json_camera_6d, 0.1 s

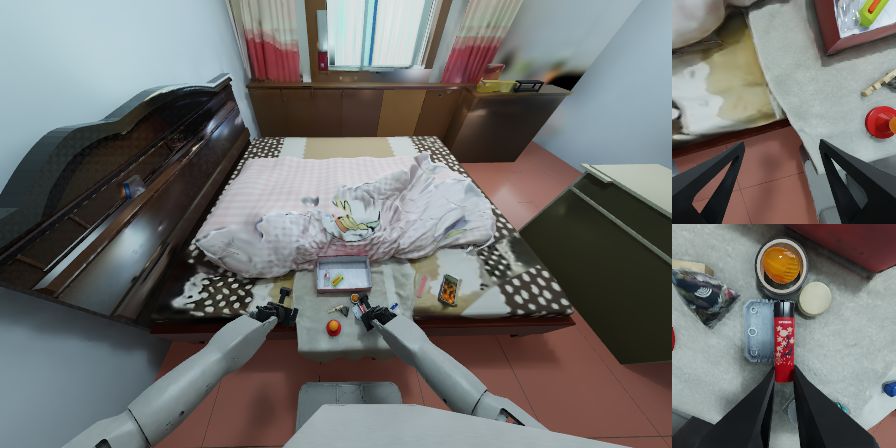R 152 448 900, -14 43 89, 88 -36 31, 20. L -222 392 836, 10 34 93, 97 19 -17, 88. Base. Camera 991, -1 -66 -75
{"right": {"position": [0.152, 0.448, 0.900], "rotation": [-0.460, -0.826, 0.325, 0.877, -0.365, 0.313], "gripper": 0.020}, "left": {"position": [-0.222, 0.392, 0.836], "rotation": [0.236, -0.920, 0.312, 0.966, 0.189, -0.175], "gripper": 0.088}, "base": [0.000, 0.000, 0.000]}

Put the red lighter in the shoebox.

{"right": {"position": [0.149, 0.429, 0.888], "rotation": [-0.456, -0.834, 0.309, 0.878, -0.364, 0.312], "gripper": 0.015}, "left": {"position": [-0.222, 0.392, 0.835], "rotation": [0.238, -0.920, 0.312, 0.966, 0.190, -0.174], "gripper": 0.090}, "base": [0.000, 0.000, 0.000]}
